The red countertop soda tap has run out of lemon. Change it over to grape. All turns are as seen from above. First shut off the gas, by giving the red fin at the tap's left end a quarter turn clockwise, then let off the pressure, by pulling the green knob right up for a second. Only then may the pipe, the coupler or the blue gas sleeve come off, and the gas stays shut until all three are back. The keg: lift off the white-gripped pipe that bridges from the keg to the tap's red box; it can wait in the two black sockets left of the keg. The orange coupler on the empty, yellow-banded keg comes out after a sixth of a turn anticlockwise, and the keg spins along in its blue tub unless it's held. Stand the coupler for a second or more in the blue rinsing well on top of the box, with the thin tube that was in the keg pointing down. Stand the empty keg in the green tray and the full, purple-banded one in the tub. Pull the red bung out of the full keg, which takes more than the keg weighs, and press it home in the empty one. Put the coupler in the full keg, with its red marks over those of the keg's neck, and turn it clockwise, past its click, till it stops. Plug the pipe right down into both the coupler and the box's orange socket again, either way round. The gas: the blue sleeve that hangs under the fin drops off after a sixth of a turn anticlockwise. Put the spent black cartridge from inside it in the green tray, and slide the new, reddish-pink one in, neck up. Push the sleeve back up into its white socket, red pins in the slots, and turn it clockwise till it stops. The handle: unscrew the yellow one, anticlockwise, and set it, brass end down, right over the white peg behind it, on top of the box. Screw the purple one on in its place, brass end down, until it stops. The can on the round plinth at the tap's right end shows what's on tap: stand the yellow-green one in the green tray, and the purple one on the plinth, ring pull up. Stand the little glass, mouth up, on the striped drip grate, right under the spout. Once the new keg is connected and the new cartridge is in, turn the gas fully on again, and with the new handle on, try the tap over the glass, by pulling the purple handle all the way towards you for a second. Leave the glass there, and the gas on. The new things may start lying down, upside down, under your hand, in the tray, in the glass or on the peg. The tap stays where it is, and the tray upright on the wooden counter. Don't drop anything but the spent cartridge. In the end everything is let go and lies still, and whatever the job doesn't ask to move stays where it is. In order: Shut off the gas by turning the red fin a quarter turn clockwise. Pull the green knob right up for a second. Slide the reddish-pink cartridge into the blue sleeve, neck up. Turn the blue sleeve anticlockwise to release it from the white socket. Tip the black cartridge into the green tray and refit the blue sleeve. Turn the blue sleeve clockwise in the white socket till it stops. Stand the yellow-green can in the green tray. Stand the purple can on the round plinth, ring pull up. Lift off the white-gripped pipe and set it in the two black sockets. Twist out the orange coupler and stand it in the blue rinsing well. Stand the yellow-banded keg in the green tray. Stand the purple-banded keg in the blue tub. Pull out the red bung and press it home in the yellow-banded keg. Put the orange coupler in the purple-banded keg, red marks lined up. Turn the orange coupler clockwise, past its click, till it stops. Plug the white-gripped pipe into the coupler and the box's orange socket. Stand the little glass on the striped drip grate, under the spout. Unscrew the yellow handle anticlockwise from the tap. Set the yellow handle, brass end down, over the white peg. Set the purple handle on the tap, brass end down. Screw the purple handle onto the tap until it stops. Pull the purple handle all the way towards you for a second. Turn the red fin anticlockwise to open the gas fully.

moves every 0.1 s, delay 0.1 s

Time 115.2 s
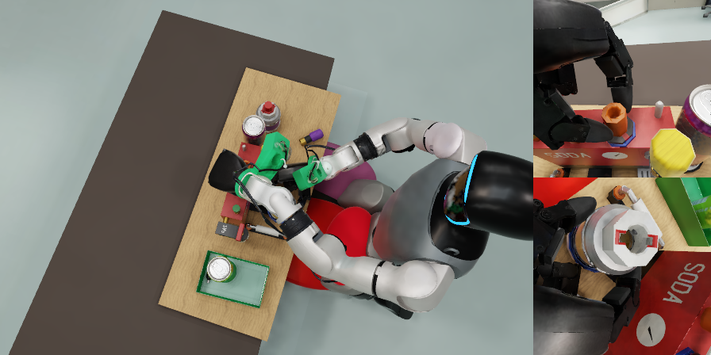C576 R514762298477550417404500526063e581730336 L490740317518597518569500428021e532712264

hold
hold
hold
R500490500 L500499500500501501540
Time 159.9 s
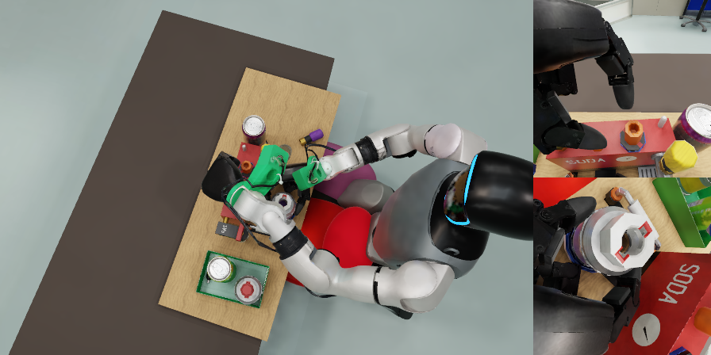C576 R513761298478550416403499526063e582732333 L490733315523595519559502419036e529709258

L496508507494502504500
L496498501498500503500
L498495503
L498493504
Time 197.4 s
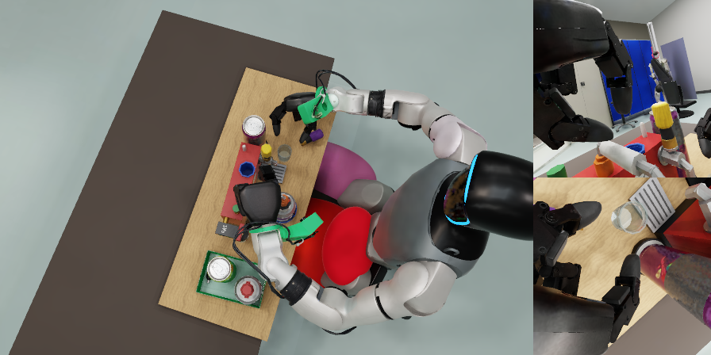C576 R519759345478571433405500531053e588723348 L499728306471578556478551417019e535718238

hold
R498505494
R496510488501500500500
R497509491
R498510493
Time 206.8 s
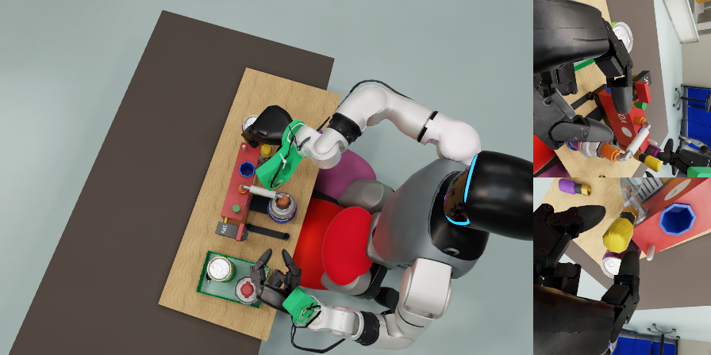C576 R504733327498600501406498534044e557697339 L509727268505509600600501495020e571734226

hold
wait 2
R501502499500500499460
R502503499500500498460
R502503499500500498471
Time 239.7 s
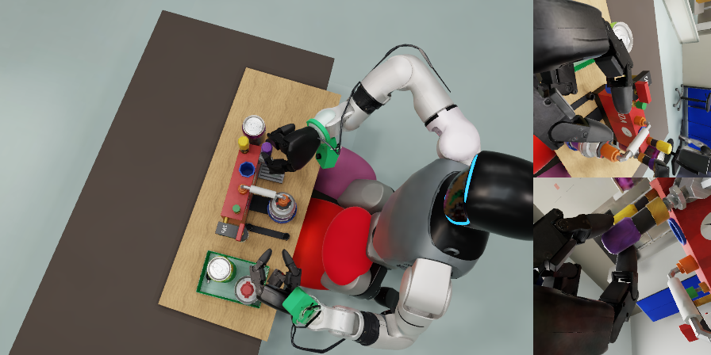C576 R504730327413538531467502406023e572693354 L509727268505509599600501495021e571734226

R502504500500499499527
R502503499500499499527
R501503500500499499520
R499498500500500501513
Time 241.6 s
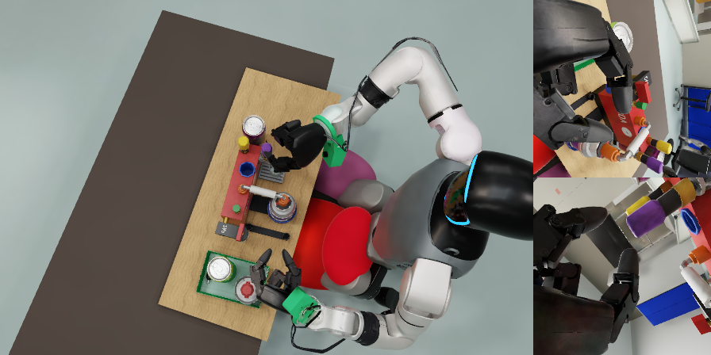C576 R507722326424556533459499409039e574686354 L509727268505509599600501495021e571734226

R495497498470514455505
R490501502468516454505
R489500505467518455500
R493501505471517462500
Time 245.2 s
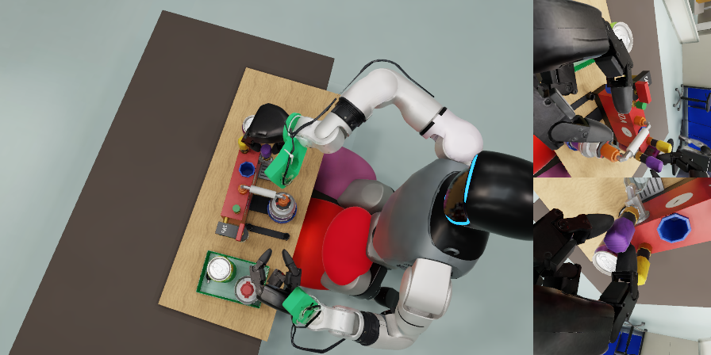C576 R504732327499600501402499520023e559689343 L509727268505509599600501495021e571734226

R500499501500507500490
hold
hold
hold
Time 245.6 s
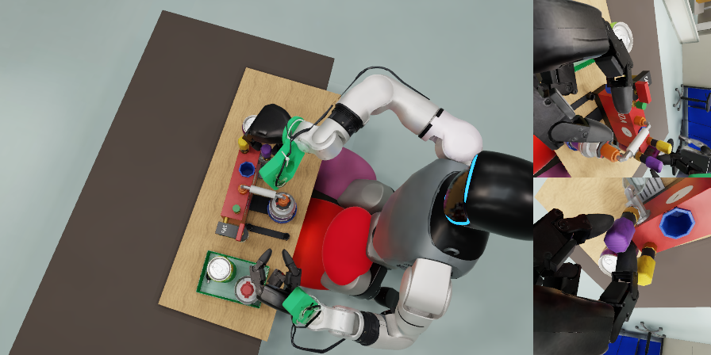C576 R504732327500600501403500525023e558690341 L509727268505509599600501495021e571734226

R499499499500500501525
R499499499500500501525
R499500500500500501518
R499500501501500501512
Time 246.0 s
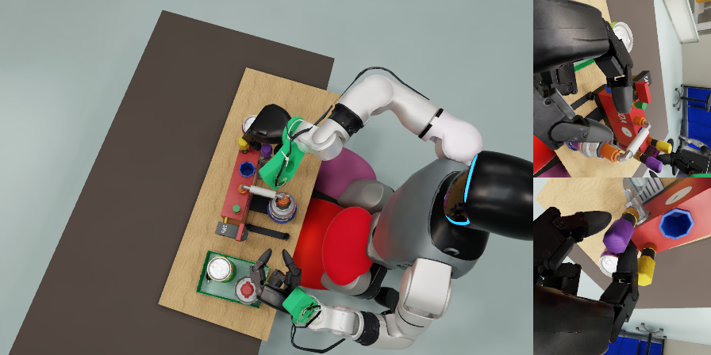C576 R504732327500600500403500526032e558690341 L509727268505509599600501495021e571734226

R499500501501500501509
R499500501500500501507
R500500501500500500506
R500500500500500500506
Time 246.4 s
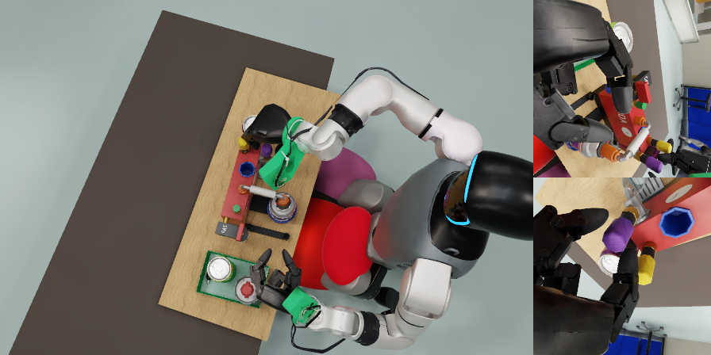C576 R504732327499600501403499526036e558690341 L509727268505509599600501495021e571734226

R500500500500500500506
R500499500500500500505
R500499500500500500505
R500500501500489499505
R500500502501477499505
R500501500501461499505
R500504494501450499505
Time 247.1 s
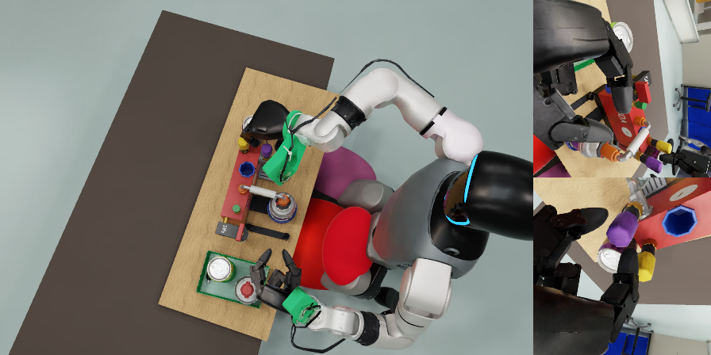C576 R504731329499600500400499497037e561688345 L509727268505509599600501495021e571734226

R500504492501444499505
R500503494501443500505
R501502497500451499505
R502501500500461499505
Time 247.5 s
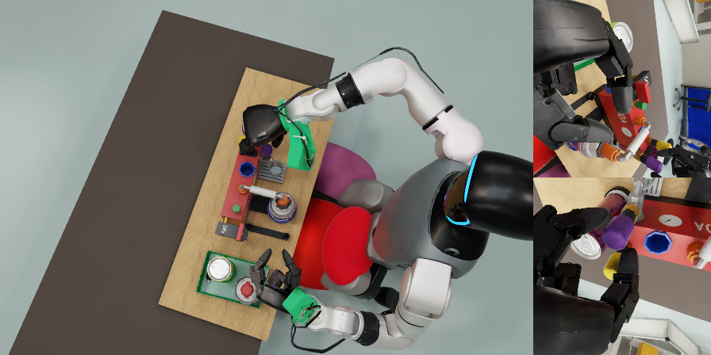C576 R503732327499600501418499443037e564687347 L509727268505509599600501495021e571734226

R502499501499478499500
R502498502498491500500
R501498501
hold
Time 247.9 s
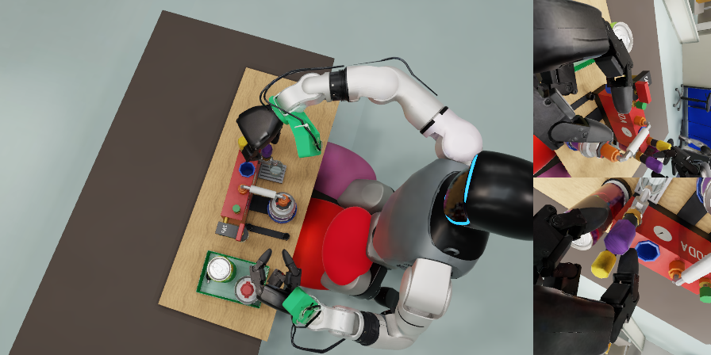C576 R504733328500600502432501427037e561690345 L509727268505509599600501495021e571734226

R499498500
R498498500
R499498499
hold
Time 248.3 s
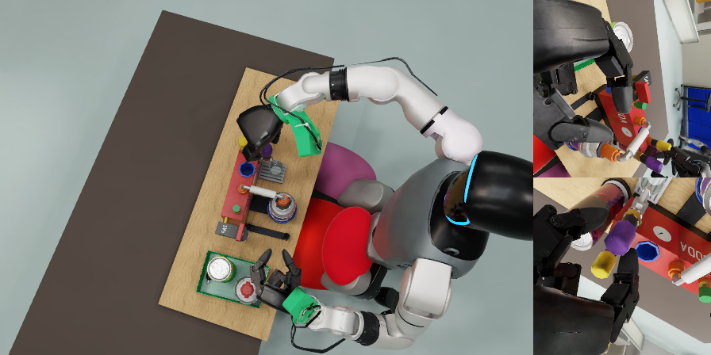C576 R504732328499600500431500428037e561690345 L509727268505509599600501495021e571734226

hold
hold
hold
hold
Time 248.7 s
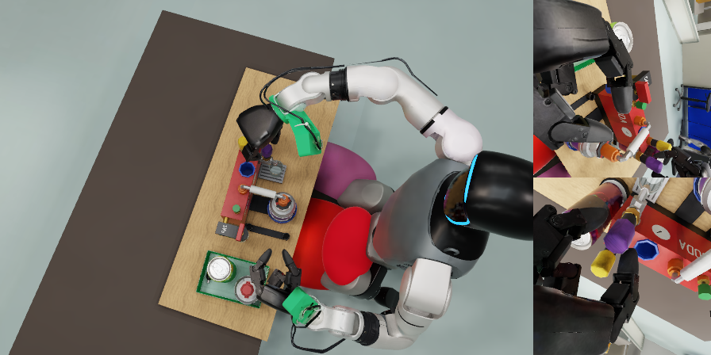C576 R504732328499600500431499428037e561690345 L509727268505509599600501495021e571734226

R500500500500500500460
R500500500500500500460
R500500500500500500474
R500500500501500500481
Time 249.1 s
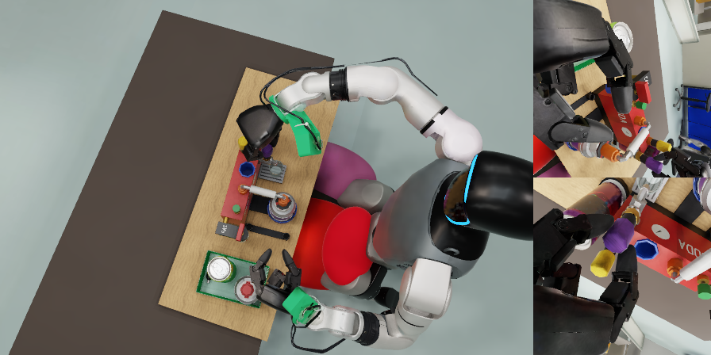C576 R504732327499600499431499428023e561690345 L509727268505509599600501495021e571734226

R500501500501500500481
R500501500501500500481
hold
hold
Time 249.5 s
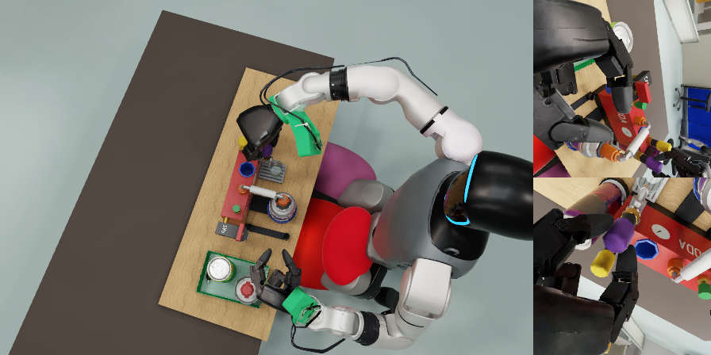C576 R504732327499600500431499428023e562689346 L509727268505509599600501495021e571734226

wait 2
R500500500500506499490
R501501501500512499490
R501501501499522499490
R501501501500527500490
R501501501500533500490
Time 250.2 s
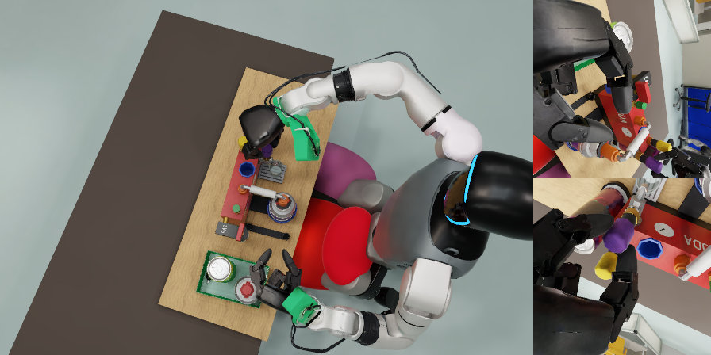C576 R504732327499600500417500443023e564688347 L509727268505509599600501495021e571734226

R501501501500537500490
R502501501499539500490
R502501501499540500490
R502501501500537500490
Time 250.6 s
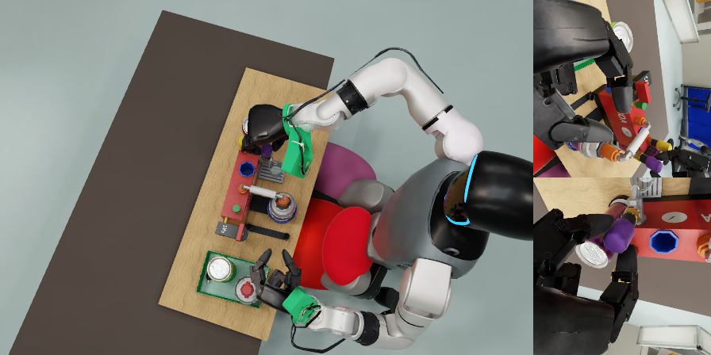C576 R504733327499600500401499486023e563687347 L509727268505509599600501495021e571734226

R502501501500534500490
R502500502500527500490
R502500501499522500490
R501500501499513500490
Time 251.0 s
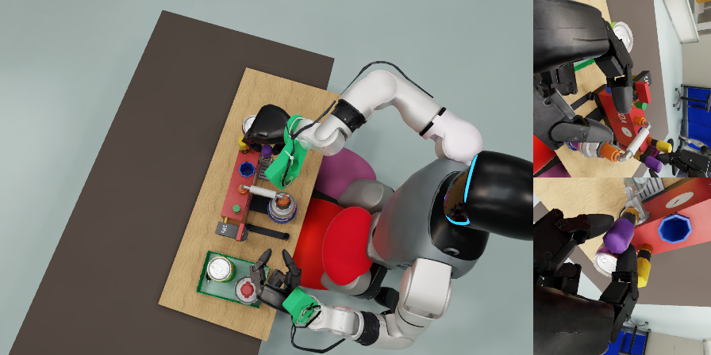C576 R504733327499600502402498520023e559689342 L509727268505509599600501495021e571734226

R501500501499507499490
hold
hold
hold
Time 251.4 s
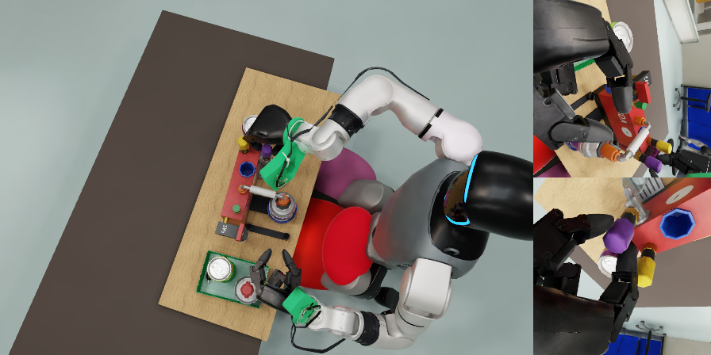C576 R504733327499600501403499526023e558691341 L509727268505509599600501495021e571734226

hold
R501500499499500500525
R500500499500499500525
R500500500500499500519
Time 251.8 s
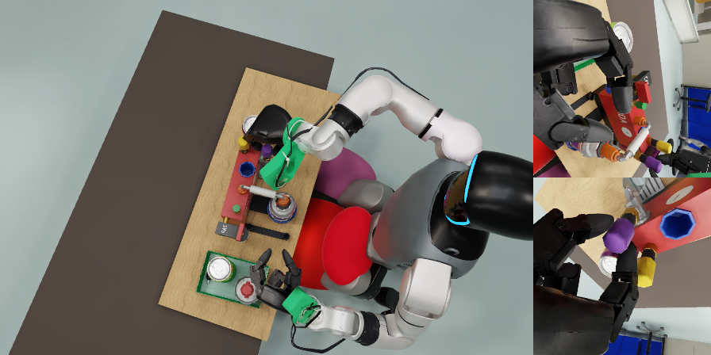C576 R505733327501600500404501526031e558691341 L509727268505509599600501495021e571734226

R499500501501500501512
R498499501501500502509
R498499501501500502507
R499498501500500501506
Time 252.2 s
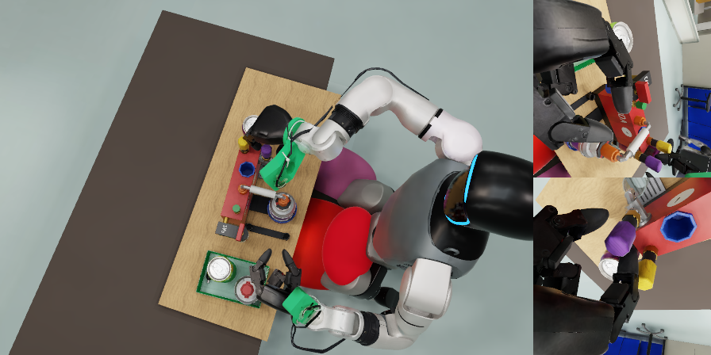C576 R505733327500600501404500526036e558691341 L509727268505509599600501495021e571734226

R499499500500500500506
R500500500500500500505
R500499500500500500505
R500499500500500500505
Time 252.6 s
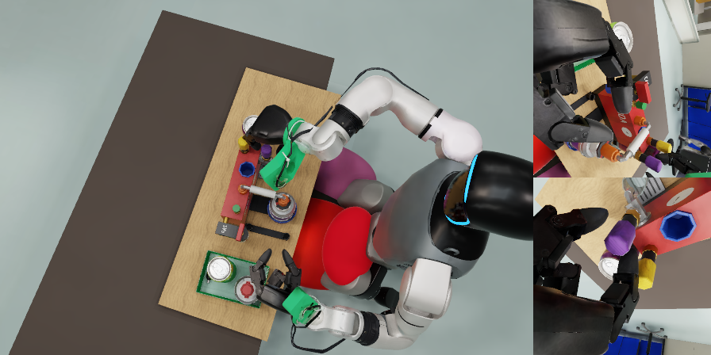C576 R505733327500600501403500526037e558690341 L509727268505509599600501495021e571734226

R499499501501489500505
R498499501501478500505
R498500499502461500505
R499503495501450499505
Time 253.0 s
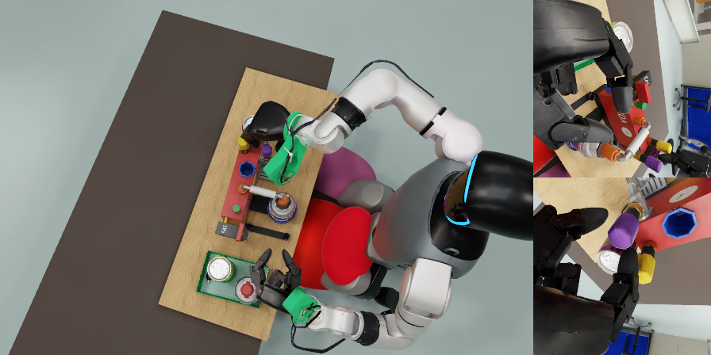C576 R504732329498600501400498497037e561688345 L509727268505509599600501495021e571734226

R500504494501444499505
R501504494500443498505
R502503496500451498505
R503502500500461499505
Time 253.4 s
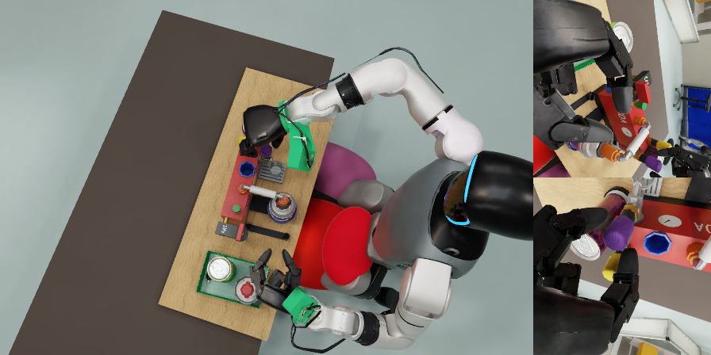C576 R503733327499600501418499443037e564688347 L509727268505509599600501495021e571734226

R502500501499478499500
R501499503499492499500
R500498501
hold
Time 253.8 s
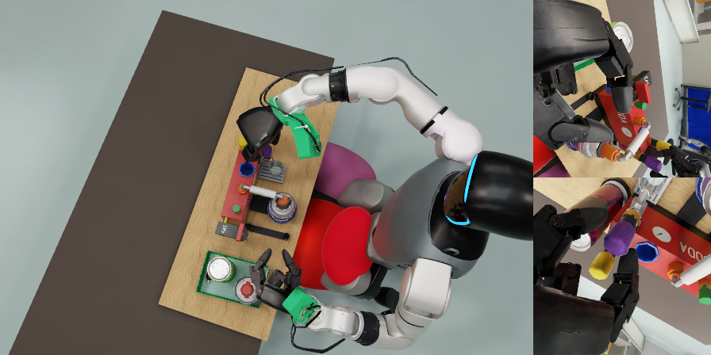C576 R504733328500600502431501428037e561690345 L509727268505509599600501495021e571734226

hold
hold
hold
hold
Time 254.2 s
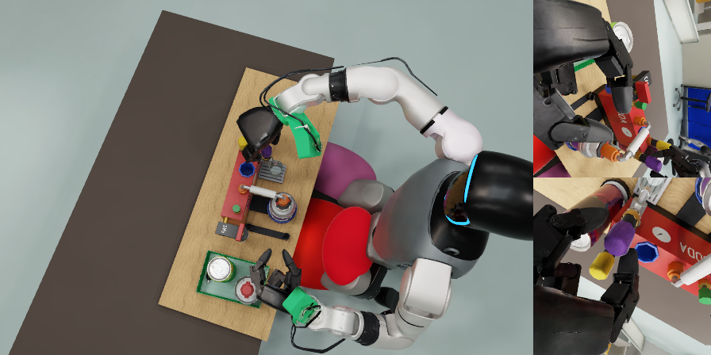C576 R504733327500600501430500428037e561690345 L509727268505509599600501495021e571734226

hold
hold
hold
R500500500500500500460
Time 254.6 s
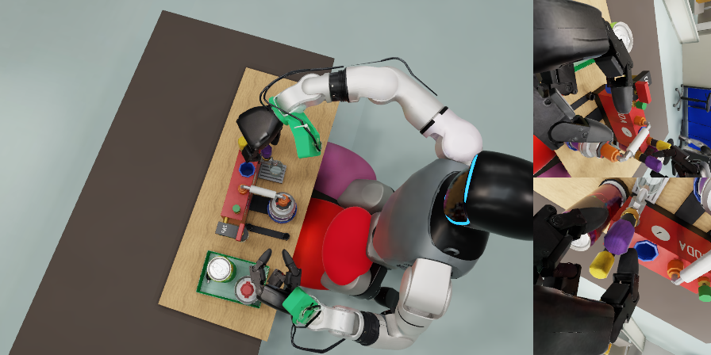C576 R504733327500600500430500428037e561690345 L509727268505509599600501495021e571734226

R500500500500500500460
R500500500500500500475
R500500500500500501481
R500500500500500501481
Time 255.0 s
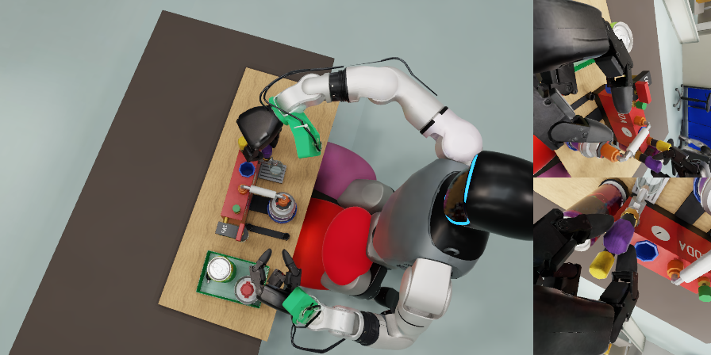C576 R504733327500600500430500428023e561690345 L509727268505509599600501495021e571734226

R500500500500499500481
hold
hold
hold
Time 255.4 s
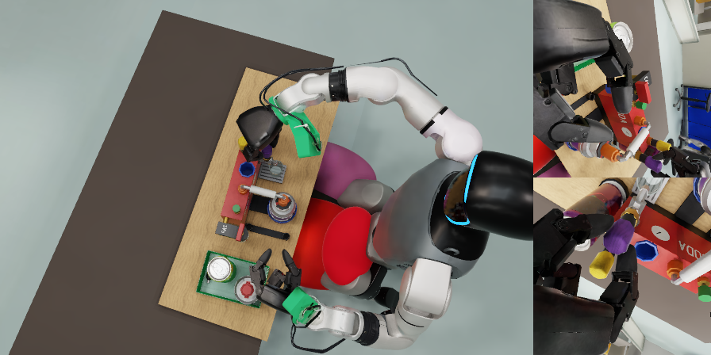C576 R504733327500600500431500428023e561690345 L509727268505509599600501495021e571734226

hold
R500500500500506500490
R501500500500513500490
R501501500500522500490
R501501499500527499490
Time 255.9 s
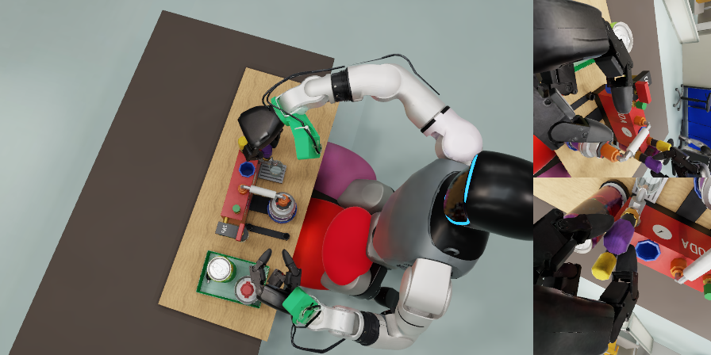C576 R504733327499600500422499437023e563689347 L509727268505509599600501495021e571734226

R501501500500532499490
R501501500500536499490
R502501500500538499490
R502501501500539499490
